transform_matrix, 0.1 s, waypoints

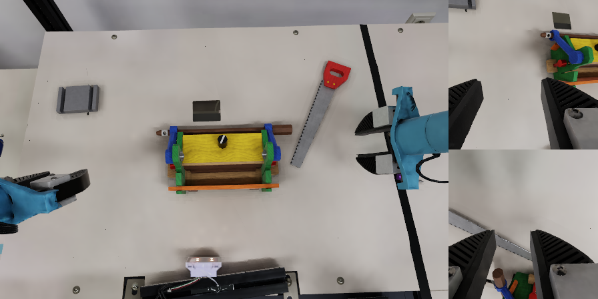R 306 -301 69, 25 27 -93, -97 2 -26, 36. L 231 204 164, 51 -33 -79, -9 -94 33, 60. Camera 105 -31 619, 34 -1 -94, -3 -100 0
right matrix: 0.050 -0.966 0.254 0.306 -0.962 0.022 0.273 -0.301 -0.269 -0.258 -0.928 0.069; gripper: 0.036
left matrix: 0.853 -0.088 0.514 0.231 0.101 -0.939 -0.328 0.204 0.511 0.331 -0.793 0.164; gripper: 0.060

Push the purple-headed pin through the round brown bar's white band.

right matrix: 0.022 -0.974 0.228 0.293 -0.966 0.037 0.255 -0.334 -0.257 -0.226 -0.940 0.066
left matrix: 0.860 -0.078 0.505 0.230 0.109 -0.937 -0.331 0.204 0.499 0.340 -0.797 0.163
